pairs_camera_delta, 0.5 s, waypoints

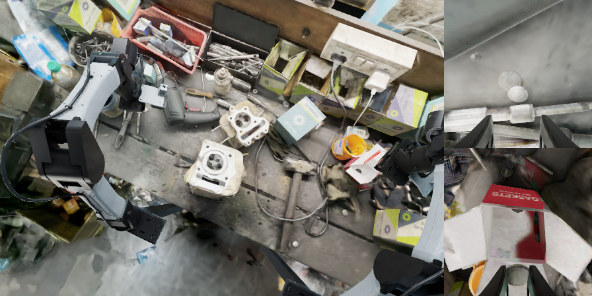R 441 49 709, -3 16 99, -68 72 -14, 17. L -261 -143 833, 0 20 98, -10 97 -20, 34. Camera 844, 0 -18 -98

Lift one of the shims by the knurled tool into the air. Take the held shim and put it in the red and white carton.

R: position x=-3 y=+8 z=+29 rotation rx=-0.3 ry=+0.1 rz=+0.4 grip=-16 | L: position x=-1 y=+7 z=+25 rotation rx=+0.0 ry=+0.2 rz=+0.0 grip=+1
